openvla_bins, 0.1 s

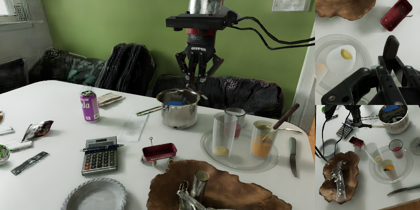R 105 -54 579, -8 95 29, -83 -23 50, 19. Camera 428, -3 -90 -43

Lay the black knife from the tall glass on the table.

127 137 136 135 133 124 0
